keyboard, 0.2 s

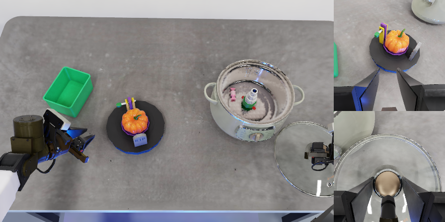R 446 793 313, -3 85 52, 100 4 -1, 46. L -210 768 346, 55 62 56, 76 -9 -64, 29. Camera 904, 1 88 48, 100 -1 0

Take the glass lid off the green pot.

R> f22 x46 L> d11 r1 w9 k2 e5 j3 x1
